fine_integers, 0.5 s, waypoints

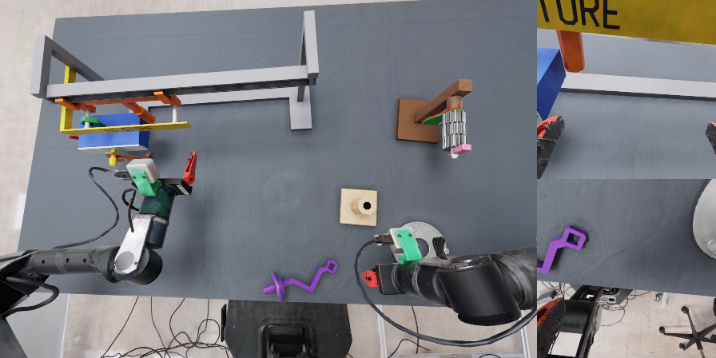R 177 -221 153, -13 7 -99, 5 -100 -7, 98. L 436 243 185, 93 -6 -36, -3 -100 9, 98. Camera 304 -8 717, 15 7 -99, -2 -100 -7
17651,-22132,15284,-30645,-772,1995,9778,43623,24326,18540,25197,428,17264,9840

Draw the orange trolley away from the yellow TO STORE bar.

17651,-22132,15284,-30645,-772,1995,9838,44714,26626,20944,24116,-32,20035,9840
